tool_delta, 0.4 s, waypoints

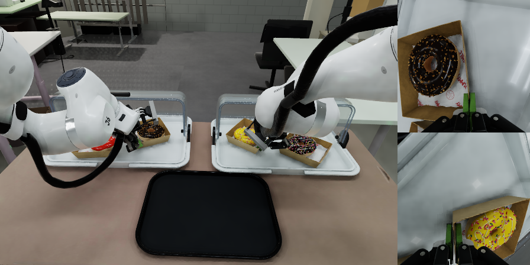R 218 506 660, -20 93 31, -70 -35 62, 4. L -198 509 665, 23 87 44, 36 35 -87, 3. Camera 546, 1 57 82, 100 -1 0

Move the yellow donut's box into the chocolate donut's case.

R505498500501499500496 L515503451494500498497
